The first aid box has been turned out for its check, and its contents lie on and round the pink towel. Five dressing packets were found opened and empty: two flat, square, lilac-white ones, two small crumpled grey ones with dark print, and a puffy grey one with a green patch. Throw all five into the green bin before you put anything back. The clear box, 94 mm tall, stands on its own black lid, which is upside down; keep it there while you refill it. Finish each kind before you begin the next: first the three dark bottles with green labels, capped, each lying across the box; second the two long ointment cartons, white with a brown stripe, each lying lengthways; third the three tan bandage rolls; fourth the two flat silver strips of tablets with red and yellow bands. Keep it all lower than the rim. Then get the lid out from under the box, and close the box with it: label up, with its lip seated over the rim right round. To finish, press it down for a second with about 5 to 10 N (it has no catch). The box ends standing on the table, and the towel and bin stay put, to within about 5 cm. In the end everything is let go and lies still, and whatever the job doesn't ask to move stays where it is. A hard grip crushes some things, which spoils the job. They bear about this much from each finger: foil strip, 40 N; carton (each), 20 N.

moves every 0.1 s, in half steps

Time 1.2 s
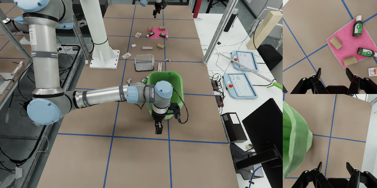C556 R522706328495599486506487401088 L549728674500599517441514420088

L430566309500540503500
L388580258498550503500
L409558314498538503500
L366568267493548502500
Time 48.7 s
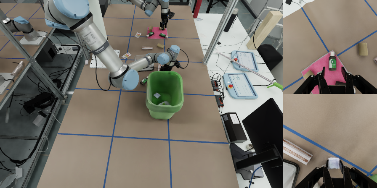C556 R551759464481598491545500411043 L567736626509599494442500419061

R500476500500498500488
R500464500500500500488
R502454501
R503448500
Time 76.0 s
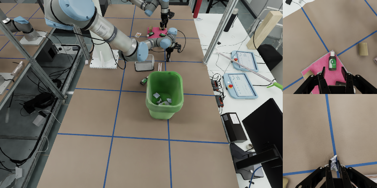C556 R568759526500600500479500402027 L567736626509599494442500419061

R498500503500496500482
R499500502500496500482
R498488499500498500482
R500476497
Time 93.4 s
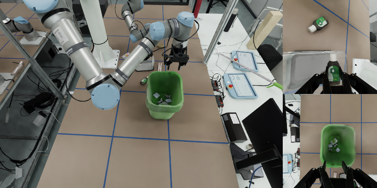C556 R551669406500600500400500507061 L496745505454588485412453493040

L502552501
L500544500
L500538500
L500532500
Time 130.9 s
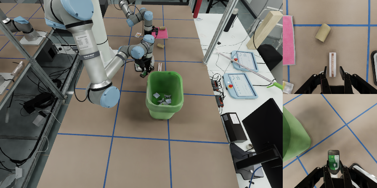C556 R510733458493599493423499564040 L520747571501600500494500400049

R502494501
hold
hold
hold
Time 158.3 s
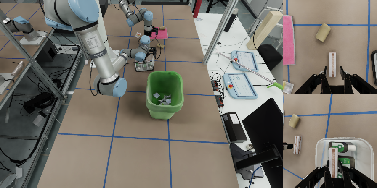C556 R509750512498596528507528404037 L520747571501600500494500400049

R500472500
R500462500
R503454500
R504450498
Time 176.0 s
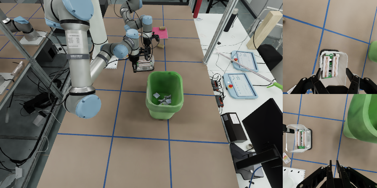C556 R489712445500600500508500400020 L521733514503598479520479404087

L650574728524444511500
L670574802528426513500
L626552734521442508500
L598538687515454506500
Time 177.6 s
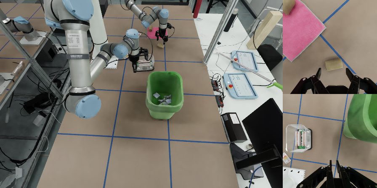C556 R489712445500600500508500400020 L555747580500600500570500429087

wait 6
L502506497500490500500
L504512495500478500500
L506518495500468500500
L508522493500460500500
L506530495500468500500
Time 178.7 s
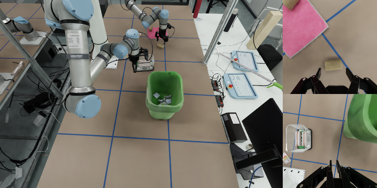C556 R489712445500600500508500400020 L556749579500600500577500437087

L504538495500478500500
L502542497500488500500
L501540498
L500536500
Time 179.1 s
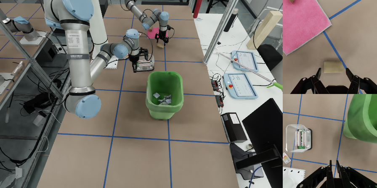C556 R489712445500600500508500400020 L556753579500600500582500442087

L500530500
L500524500
L500518500
L500514500
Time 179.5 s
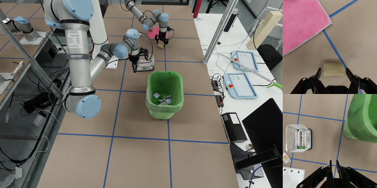C556 R489712445500600500508500400020 L556756579500600500582500442087

L500508500500500500463
L498506499500498500463
L500504497500498500463
hold
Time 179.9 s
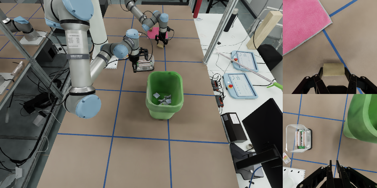C556 R489712445500600500508500400020 L556757579500600500582500443071

L501502498500496500472
L500502500500496500486
L500500500500496500489
L500500500500498500489
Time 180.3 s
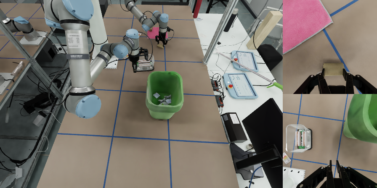C556 R489712445500600500508500400020 L556757579500600500583500444061

L500488500500498500489
L500476500
L499464502
L500454500
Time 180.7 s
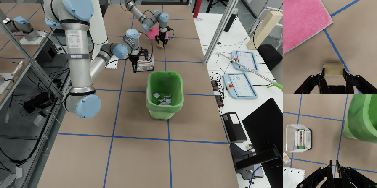C556 R489712445500600500508500400020 L556755578500600500583500445061

L502460504
L501458506
L501458506
L501454506
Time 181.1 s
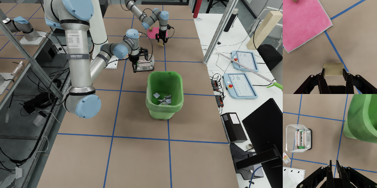C556 R489712445500600500508500400020 L556750578500600500583500445061

L502452504
L502460504
L502470504
L502480504
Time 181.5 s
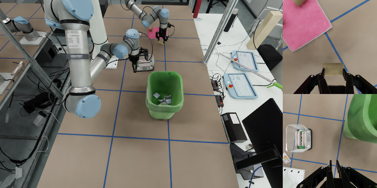C556 R489712445500600500508500400020 L556746578500600500583500445061

L502488504
L501494506
L501496506
hold
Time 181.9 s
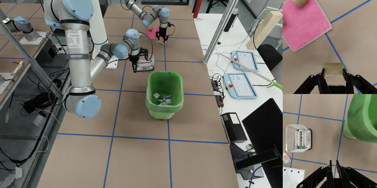C556 R489712445500600500508500400020 L556744579500600500583500445061

hold
hold
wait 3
L489498472500508500490
L456486405502526501490
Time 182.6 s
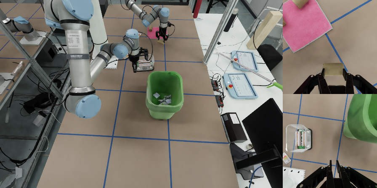C556 R489712445500600500508500400020 L556744579500600500583500444061

L403468314503554500490
L409468324503552500490
L356442254503574500490
L382450309500560500490
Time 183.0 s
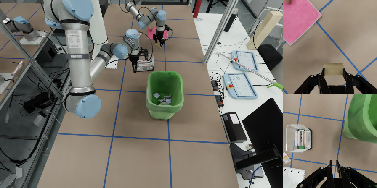C556 R489712445500600500508500400020 L545741557500600501569501427061

L329422257500580500490
L361434311500562500490
L312404272499580502490
L352422326499562502490
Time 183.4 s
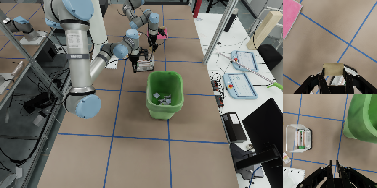C556 R489712445500600500508500400020 L527732532500600501545501411061

L319398307499572502490
L361420358499554502490
L350408357497558500490
L371418382497550500490
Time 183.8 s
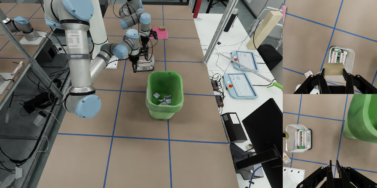C556 R489712445500600500508500400020 L509722513500600501521501402061

L403436416498538499490
L436456445498524499490
L464474468500514500490
L480486483500508500490
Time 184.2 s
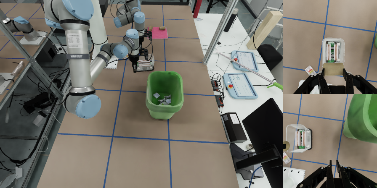C556 R489712445500600500508500400020 L500717505500600500509500400061

L490492490
L495494494
L495496496
hold
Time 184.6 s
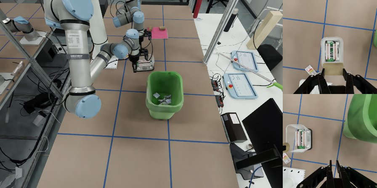C556 R489712445500600500508500400020 L499716504500600500507500400061

hold
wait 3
L502512501
L502526501
L502538501
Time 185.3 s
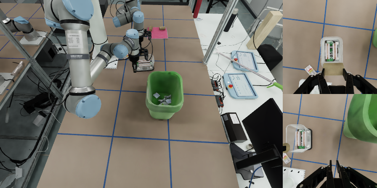C556 R489712445500600500508500400020 L499716504500600500507500400061

L502550504
L502554504
L502552504
L502552504
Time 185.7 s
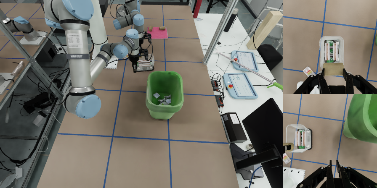C556 R489712445500600500508500400020 L499721504500600500507500400061

L500554503
L500554503
L500556503
L502556504
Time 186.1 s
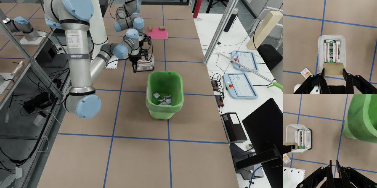C556 R489712445500600500508500400020 L499727504500600500507500400061

L501554506
L501554506
L501554506
L499556504
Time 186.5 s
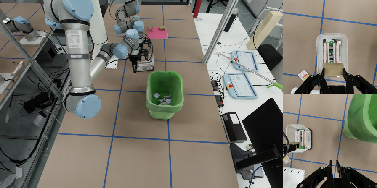C556 R489712445500600500508500400020 L499733504500600500507500400061

L499556504
L500556503
L502554504
L502548504
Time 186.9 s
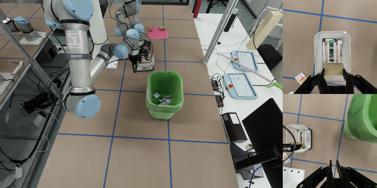C556 R489712445500600500508500400020 L499739504500600500507500400061

L501542506
L501534506
L501528506
L501522506
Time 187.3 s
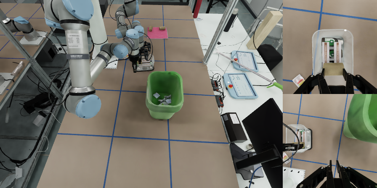C556 R489712445500600500508500400020 L499742504500600500507500400061

L501518506
L499514504500498500490
L499510504
L499508504500498500517
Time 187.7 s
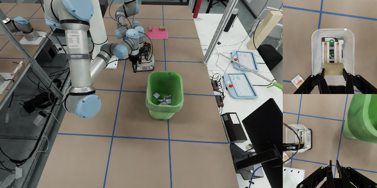C556 R489712445500600500508500400020 L499743504500600500507500400061

L501506506500500500517
L502504504500500500517
L500502503500500500517
L502498501500500500515
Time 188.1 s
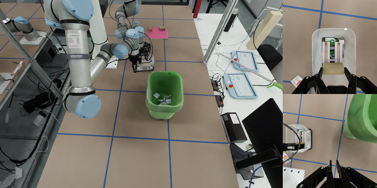C556 R489712445500600500508500400020 L499744504500600500508500400078

hold
L500484500
L500472500
L500460500
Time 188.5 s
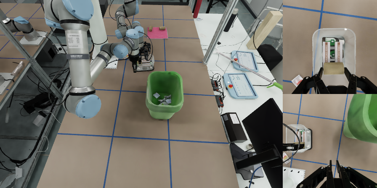C556 R489712445500600500508500400020 L499743504500600500508500400078

L501452498
L501448498
L502446497500500500509
L502444494500500500509
